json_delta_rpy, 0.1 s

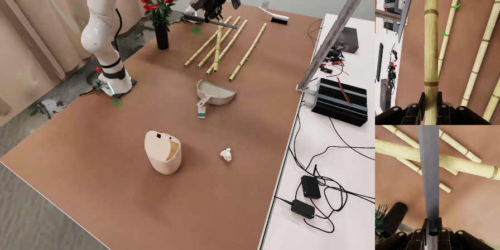R 357 -74 299, -45 -10 -89, 54 -82 -18, 17. L 368 102 240, 70 13 -70, -67 -22 -71, 21. Camera 817 -1084 770, -32 52 -79, 87 49 -3

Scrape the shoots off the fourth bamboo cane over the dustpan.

{"right": {"position": {"x": -3.2, "y": 6.4, "z": -1.8}, "grip": 0.00}, "left": {"grip": 0.00}}
